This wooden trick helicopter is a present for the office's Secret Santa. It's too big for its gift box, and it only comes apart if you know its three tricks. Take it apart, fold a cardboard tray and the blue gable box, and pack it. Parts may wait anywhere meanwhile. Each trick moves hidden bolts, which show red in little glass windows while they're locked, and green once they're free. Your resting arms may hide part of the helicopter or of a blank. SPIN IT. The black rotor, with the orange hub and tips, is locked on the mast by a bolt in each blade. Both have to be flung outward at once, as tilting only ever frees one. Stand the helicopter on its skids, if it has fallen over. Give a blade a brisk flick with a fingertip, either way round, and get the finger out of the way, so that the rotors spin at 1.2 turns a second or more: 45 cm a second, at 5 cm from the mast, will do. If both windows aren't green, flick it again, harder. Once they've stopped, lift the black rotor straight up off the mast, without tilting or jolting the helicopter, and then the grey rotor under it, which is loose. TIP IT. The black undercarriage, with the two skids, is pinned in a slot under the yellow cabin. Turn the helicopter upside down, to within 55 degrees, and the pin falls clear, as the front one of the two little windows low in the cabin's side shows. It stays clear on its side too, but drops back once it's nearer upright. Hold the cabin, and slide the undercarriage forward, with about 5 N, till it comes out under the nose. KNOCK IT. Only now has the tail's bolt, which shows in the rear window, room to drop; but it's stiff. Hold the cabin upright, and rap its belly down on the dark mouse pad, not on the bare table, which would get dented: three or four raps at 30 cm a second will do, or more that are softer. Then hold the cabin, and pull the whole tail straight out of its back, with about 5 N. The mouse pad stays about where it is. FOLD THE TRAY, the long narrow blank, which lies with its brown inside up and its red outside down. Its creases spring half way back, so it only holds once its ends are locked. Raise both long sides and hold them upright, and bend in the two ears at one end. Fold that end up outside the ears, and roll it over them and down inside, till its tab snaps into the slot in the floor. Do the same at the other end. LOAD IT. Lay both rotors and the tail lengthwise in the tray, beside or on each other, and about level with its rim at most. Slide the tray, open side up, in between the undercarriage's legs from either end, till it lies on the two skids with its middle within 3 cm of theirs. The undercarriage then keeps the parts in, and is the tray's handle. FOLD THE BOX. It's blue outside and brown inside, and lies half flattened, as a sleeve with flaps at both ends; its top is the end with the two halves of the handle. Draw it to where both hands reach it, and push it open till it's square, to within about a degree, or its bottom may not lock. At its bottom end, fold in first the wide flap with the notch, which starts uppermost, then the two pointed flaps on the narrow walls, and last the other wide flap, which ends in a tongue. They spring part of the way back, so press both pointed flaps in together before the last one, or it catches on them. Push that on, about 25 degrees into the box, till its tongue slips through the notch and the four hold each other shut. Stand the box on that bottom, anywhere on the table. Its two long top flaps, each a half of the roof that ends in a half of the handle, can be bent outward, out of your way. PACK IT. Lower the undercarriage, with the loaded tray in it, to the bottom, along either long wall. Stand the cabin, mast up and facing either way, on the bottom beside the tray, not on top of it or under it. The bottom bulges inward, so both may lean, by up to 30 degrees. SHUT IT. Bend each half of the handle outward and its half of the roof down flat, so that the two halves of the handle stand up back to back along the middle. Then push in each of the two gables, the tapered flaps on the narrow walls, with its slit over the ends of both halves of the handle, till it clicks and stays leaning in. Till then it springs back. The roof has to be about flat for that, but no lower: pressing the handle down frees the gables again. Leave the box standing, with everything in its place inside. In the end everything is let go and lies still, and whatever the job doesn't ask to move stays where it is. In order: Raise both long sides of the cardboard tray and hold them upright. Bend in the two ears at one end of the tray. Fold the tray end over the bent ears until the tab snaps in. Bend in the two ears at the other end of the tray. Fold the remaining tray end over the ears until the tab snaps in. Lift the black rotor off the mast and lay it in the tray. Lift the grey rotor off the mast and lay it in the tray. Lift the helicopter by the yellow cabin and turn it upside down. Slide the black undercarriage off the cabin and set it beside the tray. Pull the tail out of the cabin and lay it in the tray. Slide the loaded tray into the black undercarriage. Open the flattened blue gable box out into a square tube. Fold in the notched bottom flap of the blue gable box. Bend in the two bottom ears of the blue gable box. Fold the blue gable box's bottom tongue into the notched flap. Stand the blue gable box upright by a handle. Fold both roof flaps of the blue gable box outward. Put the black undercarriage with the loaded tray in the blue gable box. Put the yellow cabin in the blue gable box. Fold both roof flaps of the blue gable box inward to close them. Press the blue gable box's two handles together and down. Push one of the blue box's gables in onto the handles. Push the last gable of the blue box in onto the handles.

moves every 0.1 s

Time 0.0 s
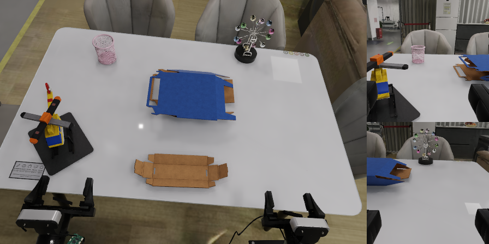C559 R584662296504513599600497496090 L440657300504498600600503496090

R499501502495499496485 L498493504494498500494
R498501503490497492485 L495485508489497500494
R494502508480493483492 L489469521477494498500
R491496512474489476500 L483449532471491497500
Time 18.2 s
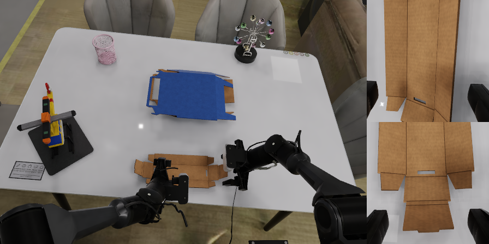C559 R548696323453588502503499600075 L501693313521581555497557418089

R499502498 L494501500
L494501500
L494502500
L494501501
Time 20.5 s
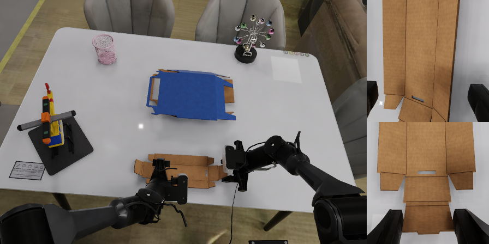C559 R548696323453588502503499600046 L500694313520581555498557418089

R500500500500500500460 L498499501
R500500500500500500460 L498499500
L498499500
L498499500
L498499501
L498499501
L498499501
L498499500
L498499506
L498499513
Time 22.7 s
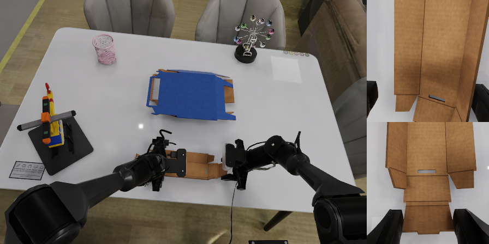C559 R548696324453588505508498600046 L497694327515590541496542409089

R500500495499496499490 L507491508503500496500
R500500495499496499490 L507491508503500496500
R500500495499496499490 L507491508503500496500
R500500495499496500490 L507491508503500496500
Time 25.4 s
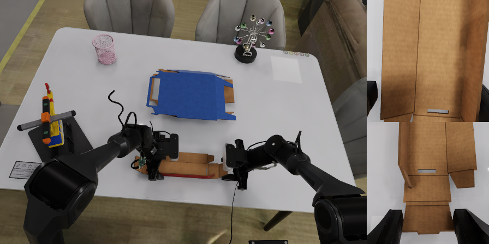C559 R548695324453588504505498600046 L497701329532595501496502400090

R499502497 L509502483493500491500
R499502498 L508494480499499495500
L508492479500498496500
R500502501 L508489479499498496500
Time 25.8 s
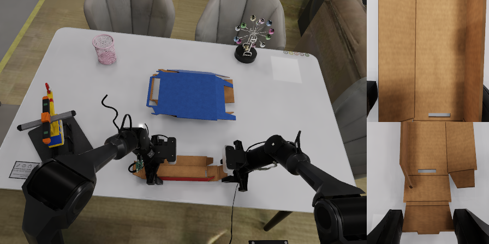C559 R548695322453588501501499600046 L497702325535594498496500400090

R501502504500503499490 L508487479499498496500
R501502505501505499490 L508489484499498496500
R501502506501505500490 L508492488498498496500
R501501507501506500490 L507495491498498497500
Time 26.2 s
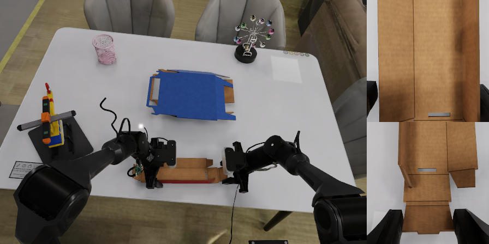C559 R548696321453588499498500600046 L497700322535594500496501400090

R501500508501506500490 L507495492498498497500
R501500509501507500490 L507495492498498497500
R501501508501507500490 L508495492498499497500
R501500508501507500490 L508495492498499497500
R501500509501507500490 L507496493497499497500
R501500509501507500490 L507495493498499497500
R501500509501507500490 L507495493498499497500
R501500509501507500490 L507496493498499497500
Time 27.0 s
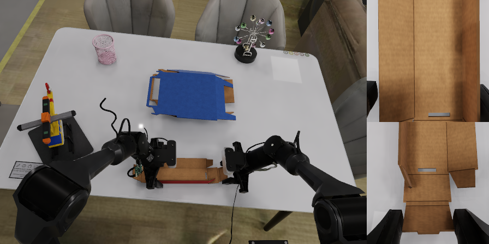C559 R548696321453588499498500600046 L497700322535594500496501400090

R501500509501507500490 L507496493498499497500
R501500508501506500490 L507495493498499497500
R500500507501505500490 L507495492497499497500
R500500507501505500490 L507496492497499497500
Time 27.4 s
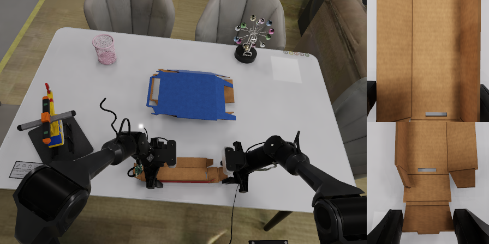C559 R548696321454589500499500600046 L497700322535594501497502400090

R500500507501505500490 L507496492497499497500
R500500506501505500490 L507495492497499497500
R500500506501505500490 L507496492497499497500
R500500507501504500490 L507496492497499497500
R500500507501504501490 L507496491497499497500
R500500507501505501490 L507495492497499497500
R500500507501504500490 L507495492497499497500
R500500506501504500490 L507496492497499497500
R500499507501505501490 L507496491497499497500
R500500507501505501490 L507495492497499497500
R500500506501504500490 L508495493497499494495
R500500507501504500490 L508496494497499491495
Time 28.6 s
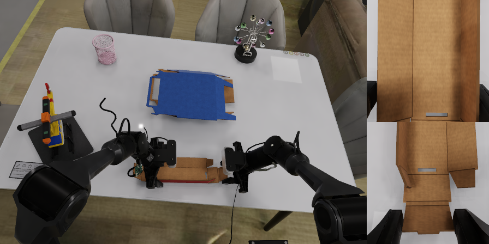C559 R548696321454589500499500600046 L497700322536593501497502400088

R500499507501505501490 L508496494497500489493
R500499507501504501490 L509496494497500488493
R500500506501504500490 L509496494497500488493
R500499506501503500490 L510496494496499488493
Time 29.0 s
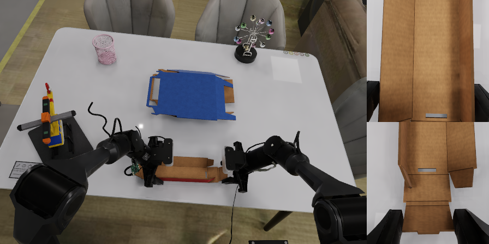C559 R548696321454589500502501600046 L497699324544590502495505400082

R500499506 L510497494496498487493
R500499506 L510497494495498487493
R500499505 L509498493495498490493
R500499505 L509497493495498493493
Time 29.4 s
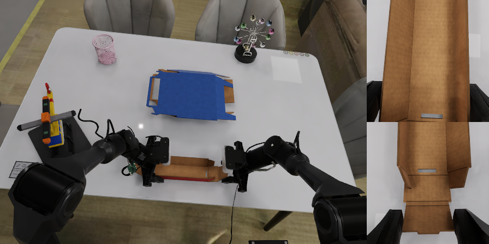C559 R548696322454589501504501600046 L497699324551586502495505400075

R500499504 L509497492495498494493
R499499503 L509497492495498495493
R499499503 L509496493495498495493
R499499503 L509496493495498495493
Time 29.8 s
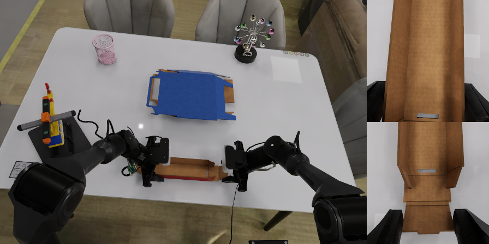C559 R548696323454589502505500600046 L497700324551586501495505400065

R499499502 L509496493495498495493
R499499502 L509496494495498495493
L509496494495498495494
L509495494496498495500
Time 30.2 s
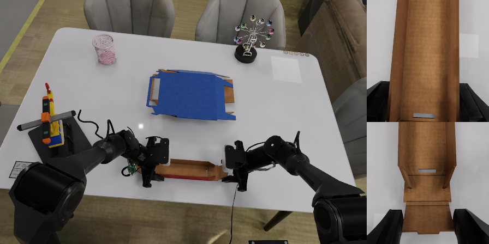C559 R548696323454589503505500600046 L497700324551586500495504400057

L508495495496498495500
L508495495496498495500
L509495495496498495500
L509495495496498495500
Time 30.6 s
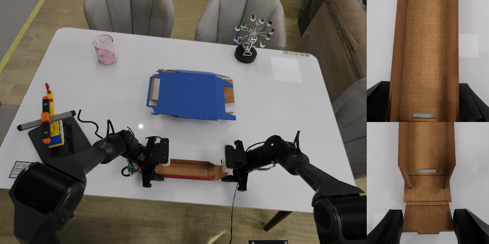C559 R548696323454589503505499600046 L497700324551586500495504400057

L509495495496498495500
L509495495496498495500
L509495495496498495500
L508495495496498495500
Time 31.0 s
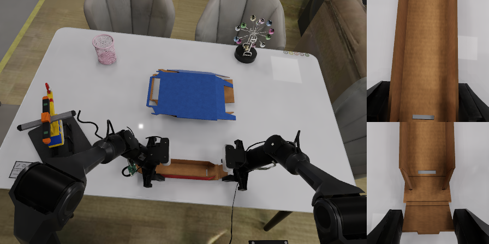C559 R548696323454589503504499600046 L498699323553585500496502400056

L506496496497499497500
L504498497
L503498497
L503498497
L503498497
L503498497
L503498498
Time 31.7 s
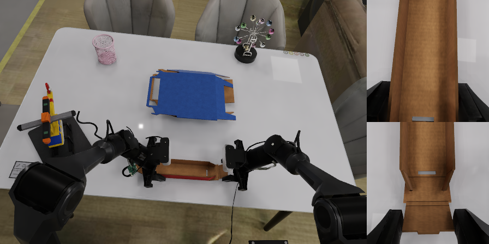C559 R548696323454589503503499600046 L499699323553585499496502400056

R499500499500500500530 L503498498
R499500499500500500530 L502498498
R500500499500500500525 L502498498
R503500504501502500505 L502499498
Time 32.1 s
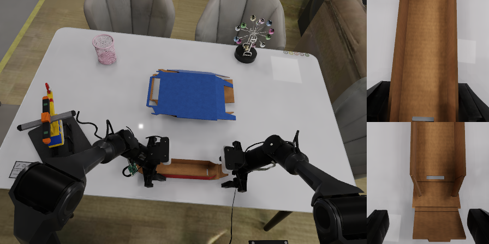C559 R547696321453588500500501600074 L499699323554584500497501400056

R504501506502503500500 L502499497
R504501506502503499500 L502499497
R504501507502504499500 L501499498
R504501507502504499500 L501499498
R504501507502504499500 L501499498
R500490506502504495500 L501499497
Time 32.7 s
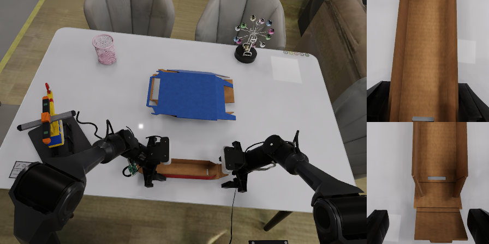C559 R547696321453588499500501600074 L499699323554584500498501400056

R495479506502504491500 L501499497
R487483507503505482500 L501499498
R481491509504505475500 L501499498
R486506510505506477500 L501499497
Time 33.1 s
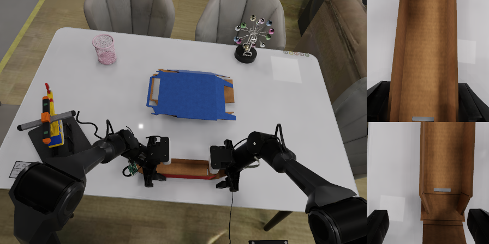C559 R541693320471596496499504600074 L499699324554584500498501400056

R494516513506506482500 L501499497
R501514514506505490500 L501500497
R501506518507504496500 L501499497
R502504516506503499500 L501499497
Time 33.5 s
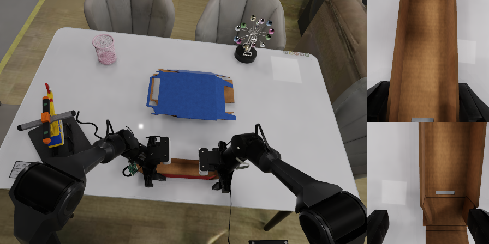C559 R540695319482598496502504600074 L499699324554584500498501400056

R502504515506502500500 L501500497
R502504515506502500500 L501500497
R502504515506502500500 L501499497
R502504515506502500500 L501499498
R502504515506502500500 L501500498
R502504515506502500500 L501500497
R502504513505502500500 L501499497
R502503511505502500500 L501499498
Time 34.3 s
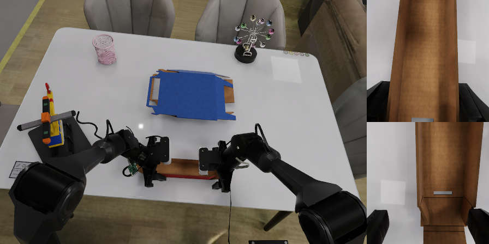C559 R540695320482598497502503600074 L499699324554584500498501400056

R502503511504502500500 L501500498
R502503511504502500500 L501500497
R502503511504502500500 L501500497
R502503511504502500500 L501500498
R502503510504502500500 L501499498
R502503510504502500500 L501499497
R502503511504502500500 L501499498
R502503510504502500500 L501500498
R502503510504502500500 L501500497
R502503510504502500500 L501499498
R502503510504502500500 L501499498
R502503510504502500500 L501500497
R502503510504502500500 L501500497
R502503510504502500500 L501500497
R502504514504502500500 L501499498
R503506517504502499500 L501499498
R503505517504502499500 L501500498
R503505514504502500500 L501500498
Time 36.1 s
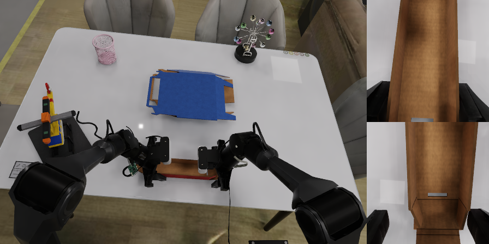C559 R540697321483598497502504600074 L499699324554584500498501400056

R503501513505502500500 L501500497
R502496513506502501500 L501500498
R502496513506502501500 L501500498
R502496513506502501500 L501500498
R502496513506502501500 L501500498
R502496513506502501500 L501500497
R502496513506502501500 L501500498
R502496511505501501500 L500500498
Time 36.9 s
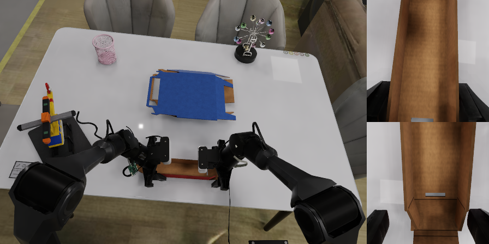C559 R540698322483599498503503600074 L499699324554584500498501400056

R502496508504501501500 L500500498
R501496505 L500500498
R500497504 L500500498
R500497503 L500500498
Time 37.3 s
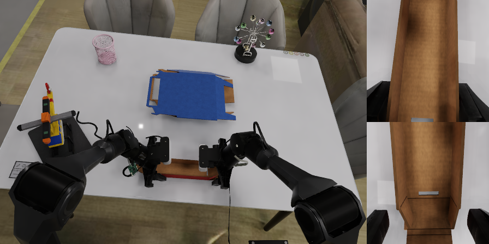C559 R541698324483598500504501600074 L499699323554584499498501400056

R500496503
R500497502
R500497502
R500497502
R500497502
R500497502
R500497502
R500497502
R500497502
R500497502
R500497502
R500498501
